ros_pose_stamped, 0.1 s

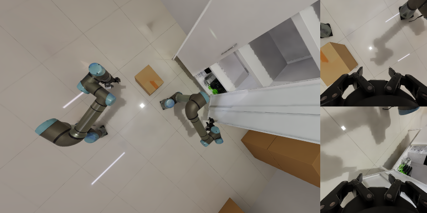R -391 -856 277, 45 -43 -78, 77 -25 58, 87. L 405 7 398, 0 0 -100, 24 97 0, 88. Camera 100 -156 1301, -8 -17 -98, -38 -90 19
right_pose: {position: {x: -0.3914, y: -0.8561, z: 0.2768}, orientation: {x: 0.786, y: 0.522, z: 0.072, w: 0.324}}
right_gripper: {position: 0.0868}
left_pose: {position: {x: 0.4054, y: 0.0072, z: 0.3981}, orientation: {x: -0.119, y: -0.993, z: -0.001, w: 0.001}}
left_gripper: {position: 0.0875}

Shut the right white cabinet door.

right_pose: {position: {x: -0.4891, y: -0.8641, z: 0.2637}, orientation: {x: 0.788, y: 0.494, z: 0.030, w: 0.366}}
right_gripper: {position: 0.0872}
left_pose: {position: {x: 0.4053, y: 0.0073, z: 0.3982}, orientation: {x: -0.118, y: -0.993, z: -0.001, w: 0.001}}
